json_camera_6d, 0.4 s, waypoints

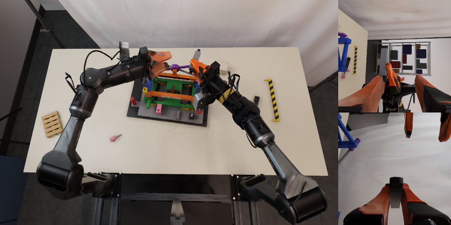R 84 -149 669, -64 -70 31, 0 -40 -92, 16. L -12 -157 622, 91 -33 25, 13 -35 -93, 43. Camera 980, -3 -33 -94
{"right": {"position": [0.084, -0.149, 0.669], "rotation": [-0.766, 0.588, -0.261, 0.002, -0.403, -0.915], "gripper": 0.016}, "left": {"position": [-0.012, -0.157, 0.622], "rotation": [-0.397, -0.875, 0.278, 0.126, -0.352, -0.927], "gripper": 0.043}}

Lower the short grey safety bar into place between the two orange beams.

{"right": {"position": [0.037, -0.133, 0.619], "rotation": [-0.594, 0.723, -0.352, 0.121, -0.352, -0.928], "gripper": 0.000}, "left": {"position": [-0.012, -0.157, 0.623], "rotation": [-0.397, -0.874, 0.280, 0.125, -0.353, -0.927], "gripper": 0.044}}
